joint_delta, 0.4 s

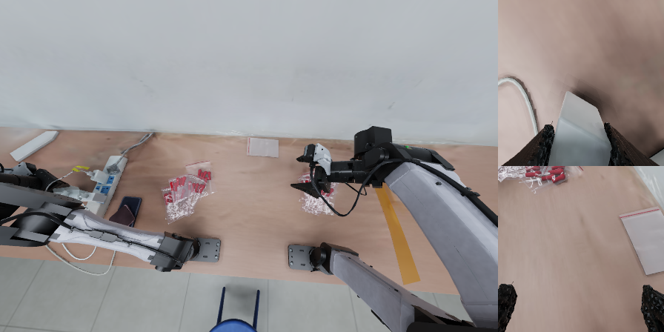R joints -9 76 56 -62 -51 -80, 248 -123 162, 20 76 -62, 97 -26 -1, 93. L joints 73 146 140 -68 5 16, 167 748 62, 16 23 -96, 84 -55 1, 37. Camera 71 16 573, 42 4 -91, 7 -100 -1

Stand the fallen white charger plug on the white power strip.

R500500500500500500501 L491397511507551520494
